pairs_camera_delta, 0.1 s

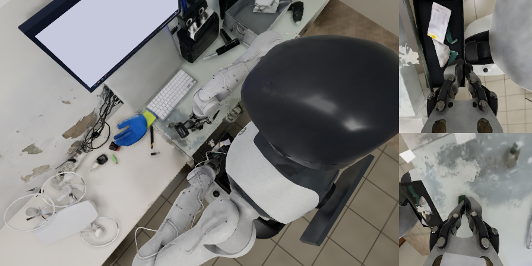R -29 -29 987, -23 43 87, -57 -79 23, 0. L 95 142 998, 37 -22 90, 65 75 -9, 2. Camera 983, 0 -22 -98

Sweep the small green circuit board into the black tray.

R: position x=+24 y=+30 z=-5 rotation rx=-0.8 ry=+0.6 rz=-2.3 | L: position x=+0 y=+0 z=+0 grip=-2
